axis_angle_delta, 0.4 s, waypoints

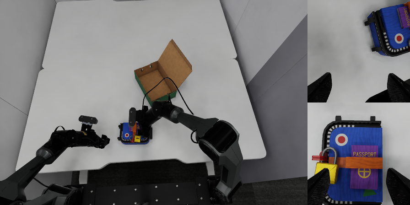R 276 26 86, -1 47 -88, 100 -3 -3, 68. L 219 193 107, 23 -29 -93, -33 -92 21, 70. Camera -21 -36 939, 44 -2 -90, -5 -100 -1

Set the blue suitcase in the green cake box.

right position: 0.5 -0.1 0.7; rotation: 0.64 -0.76 -0.12 2.4; gripper: 6.8
left position: 0.0 0.0 0.0; rotation: -0.72 0.38 0.58 0.1; gripper: 7.0
